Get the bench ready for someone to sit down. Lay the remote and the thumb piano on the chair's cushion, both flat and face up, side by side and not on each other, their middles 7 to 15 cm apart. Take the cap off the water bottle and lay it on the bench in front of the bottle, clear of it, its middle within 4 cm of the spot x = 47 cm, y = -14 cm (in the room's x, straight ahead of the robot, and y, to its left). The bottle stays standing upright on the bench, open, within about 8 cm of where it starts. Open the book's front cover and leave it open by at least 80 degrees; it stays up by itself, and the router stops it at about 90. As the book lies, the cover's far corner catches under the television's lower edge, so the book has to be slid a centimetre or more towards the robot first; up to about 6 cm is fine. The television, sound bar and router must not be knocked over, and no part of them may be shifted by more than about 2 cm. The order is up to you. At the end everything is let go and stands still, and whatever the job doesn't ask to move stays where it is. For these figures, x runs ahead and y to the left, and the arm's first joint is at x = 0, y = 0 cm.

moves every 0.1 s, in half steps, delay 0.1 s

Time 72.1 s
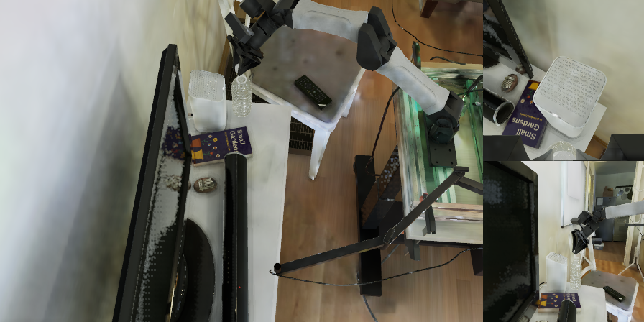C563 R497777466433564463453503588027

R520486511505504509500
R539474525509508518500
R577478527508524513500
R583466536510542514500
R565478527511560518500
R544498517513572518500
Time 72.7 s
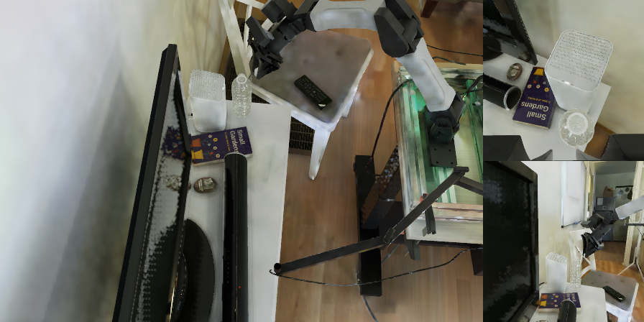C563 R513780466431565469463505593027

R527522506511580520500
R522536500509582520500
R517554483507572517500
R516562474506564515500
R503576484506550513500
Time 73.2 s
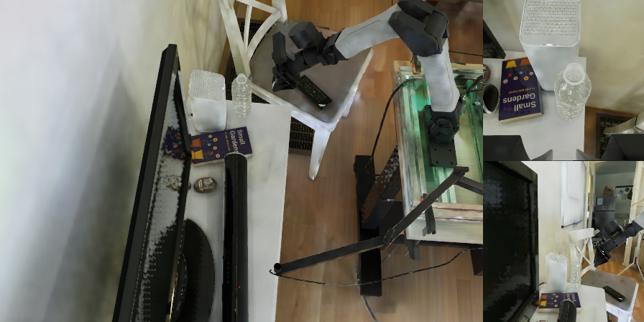C563 R526793462424565501502501600027

R495594495504538511500
R489618504501526506500
R502644500498518498500
R509636493497512491500
R501610492499508494500
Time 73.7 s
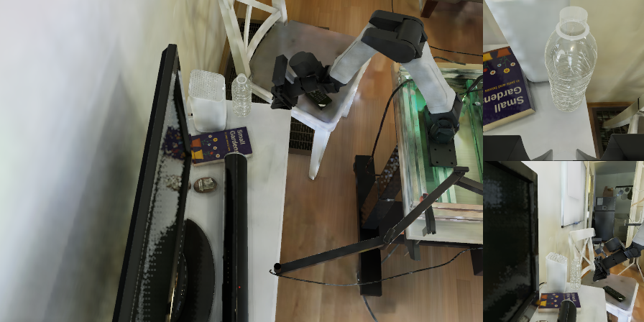C563 R526814460424564513518501598027

R486568498502506500500
R473540504503506507500
R477530502503506507500
R484534499501506504500
R495532495
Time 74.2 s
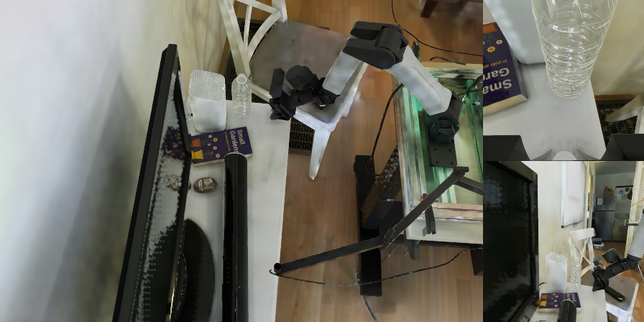C563 R525826460425565514519501598027

R499526494
R501518494
R499516494
R499516494500504500517
R501516494500504498517
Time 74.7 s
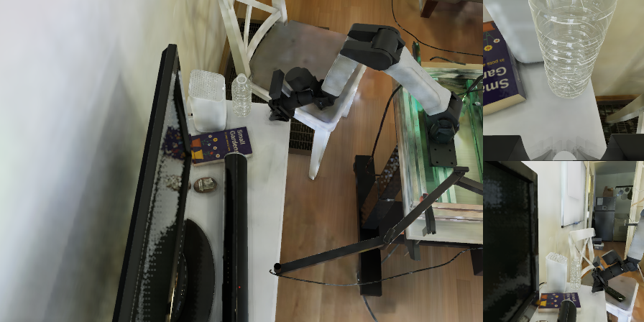C563 R525828460425564514519501598031

R503516492500504498510
R503512494
R502506498
hold
hold
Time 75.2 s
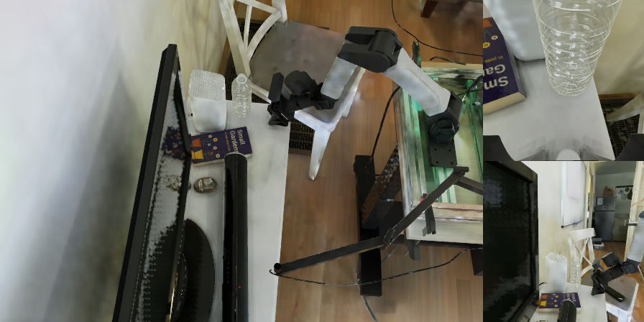C563 R525829459425565516521500598044

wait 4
R521480493497500491500
R541462486494502485500
R533440461495498481500
R514420439495494479500
R475412417497486483492
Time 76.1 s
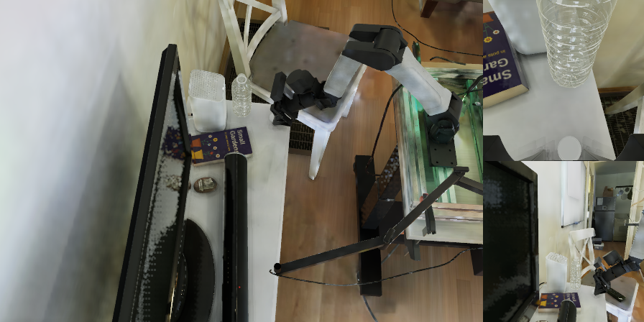C563 R528826457429568515522500598044

R459420402495482481492
R450430407497484483494
R450430419498486486500
R463434441500490490495
R470438459499494494500
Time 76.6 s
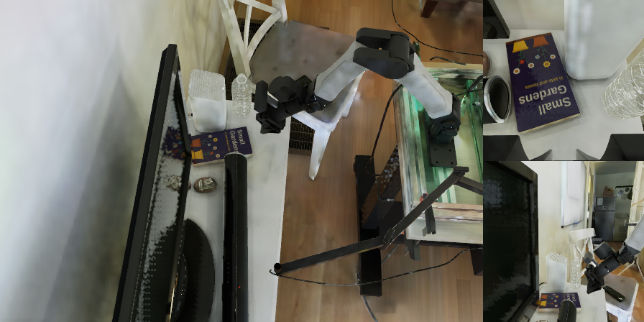C563 R515814437431572505507500600032

R487450482
R499460496
R504464501
R504464501
R500460500
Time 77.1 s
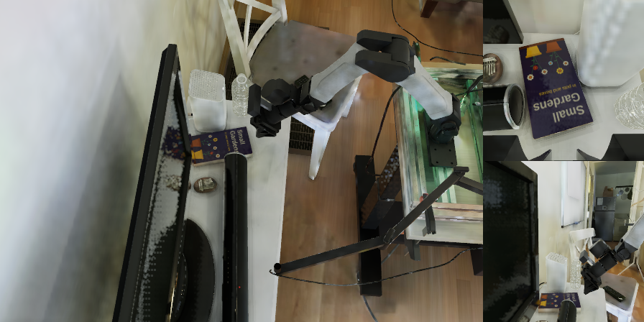C563 R514813434433574504506501600030

R498460502
R496462501
R496474501
R498490500
hold
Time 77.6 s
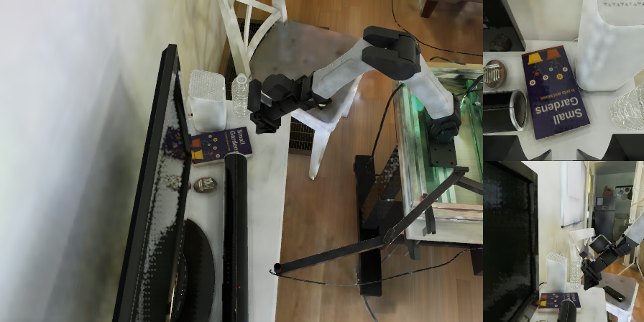C563 R513807435432573504507500600030

R504508499
R502506500
hold
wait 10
R477516494500498502500
R451530490501498504500
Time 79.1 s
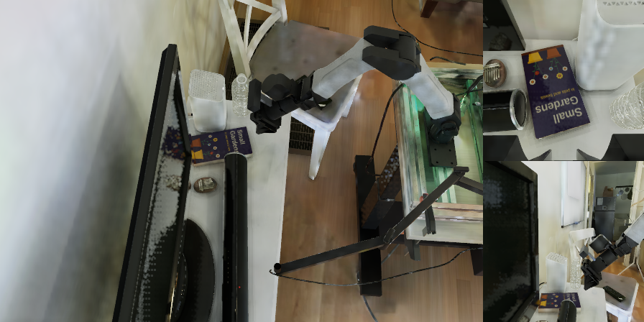C563 R513807435432573504507500600030

R432544485501498508500
R431556479501498506500
R439560478499500506500
R438554482501500506500
R455546489501502506500
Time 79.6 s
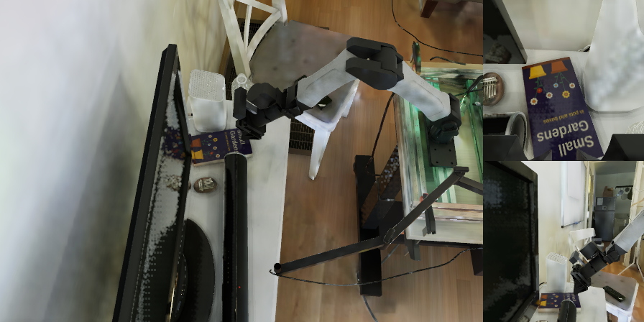C563 R500814432429571504505500600030

R471544493
R488538496
R494534499
R496530497
R494526497
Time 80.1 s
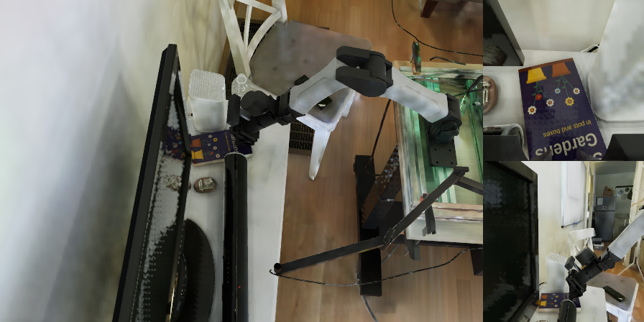C563 R496820432429570504506500600030

R488520498499500508500
R482516499500500510500
R496528497501500508500
R511542498499500506500
R529558497
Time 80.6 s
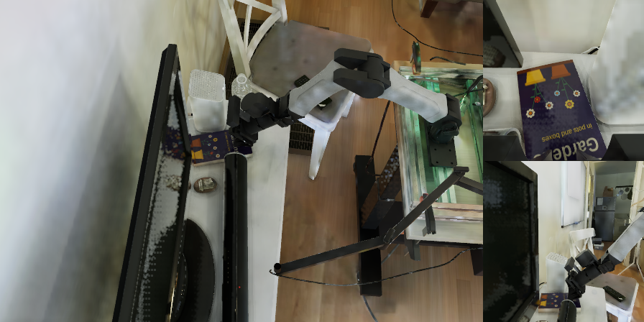C563 R495821432426567505506500600030

R547576496498500498500
R563578496499500492500
R569570497498500489500
R582570497498500486500
R594570497497500481500
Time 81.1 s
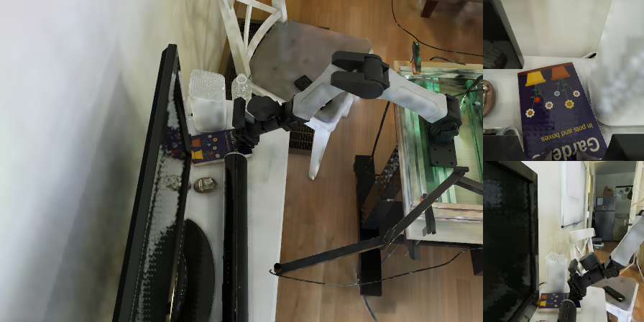C563 R495823432420560505506499600030

R604570495496498475500
R612572494497498471500
R616572495495498467500
R618572497495500467500
R618574497496500465500
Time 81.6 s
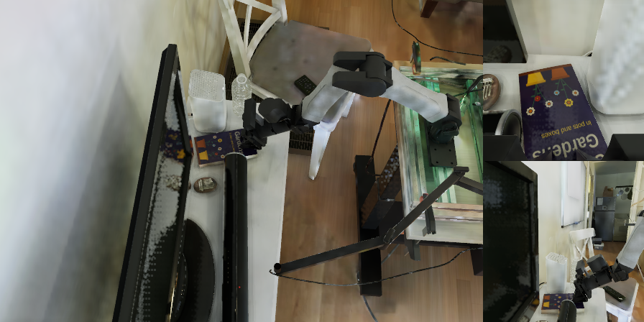C563 R501823431418557506506499600030

R618574499496498465500
R606574499496498465500
R596574497496498465500
R587574498496498465500
R587574498496498465500
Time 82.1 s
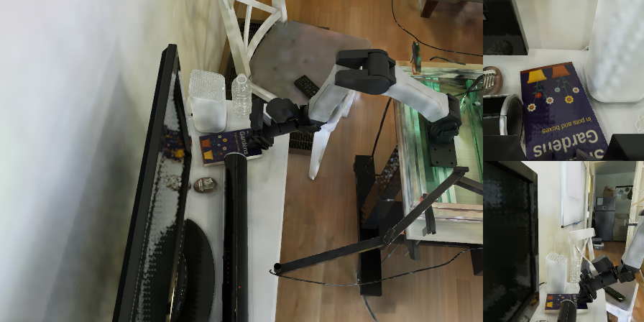C563 R505823431418556506507499600030

R587574498496498465500
R587574498496498465500
R582572497496498465500
R580572497496498465500
R580572497496498465500
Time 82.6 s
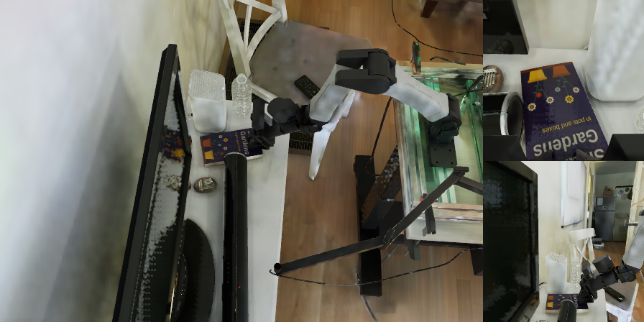C563 R506823431417556506506499600030

R561546498494500461500
R543520499495500455500
R537490508495510457500
R532462515494518465500
R553450500495530471484
R555438485495540479484
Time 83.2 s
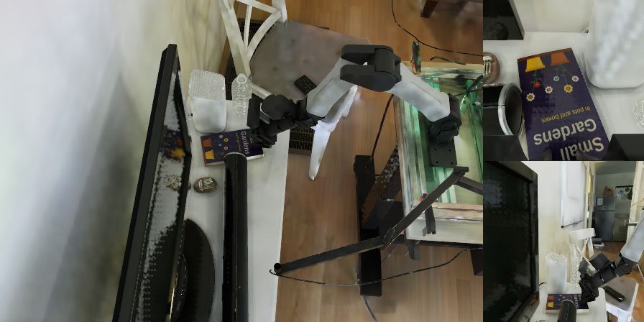C563 R511822431429570506509500600025

R553436470496540485488
R552448454498536488500
R541464458498528489489
R535474469499522492500
R522478489501516496500
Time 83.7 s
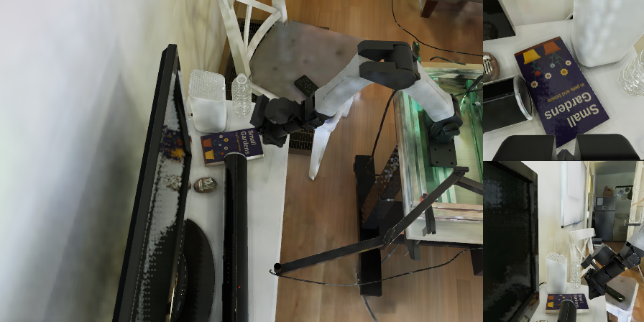C563 R519814425438576518528500596000

R512478498500512500500
R502476498500508502500
R498474498501504504500
R494472497501504506500
R492472497501502506500
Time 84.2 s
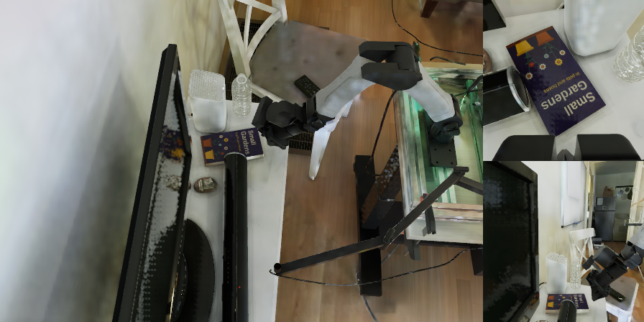C563 R522815425442579521533499594000

R493476495
R495484495
R501496496
R504504499
R504506501
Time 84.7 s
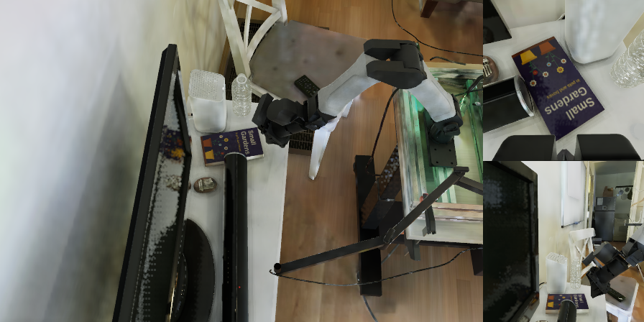C563 R521811425440577522534500594000

hold
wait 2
R486514484500502500500
R473526469498504502500
R459538453497504504500
R448550445
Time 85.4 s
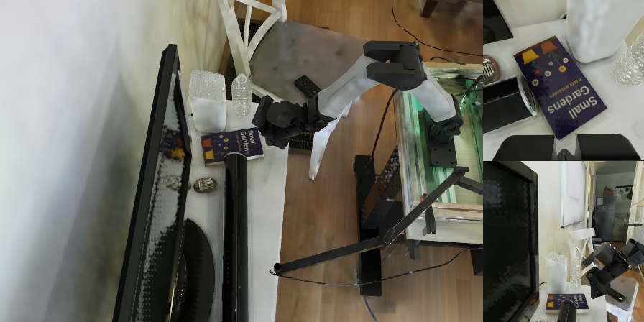C563 R520811422439576522534500594000

R461562463
R473564481498506498500
R483564503501508496500
R484564512501508496500
R486558512501506496500
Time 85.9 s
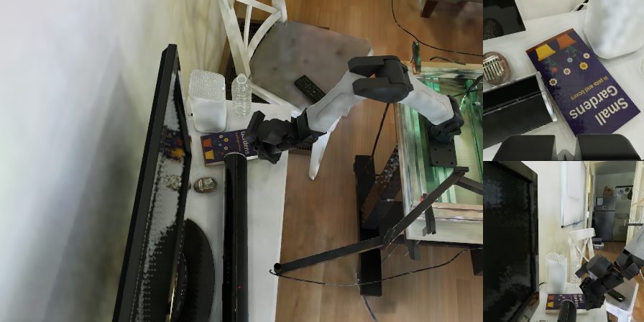C563 R515820416440577522535500594000

R488554512
R488540510
R489528508
R485520508
R483516507
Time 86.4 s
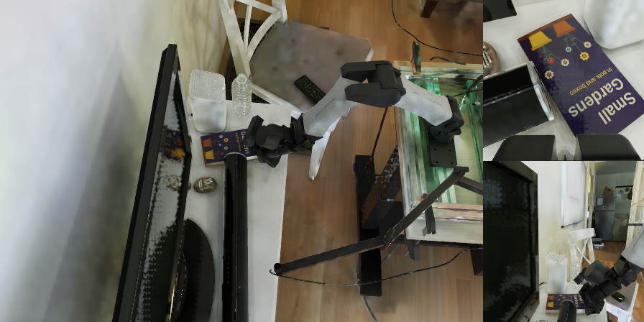C563 R515826416443579523536499593000

R482516513
R480516521500504502500
R485516528500506502500
R489514533500508502500
R491514529500506500500
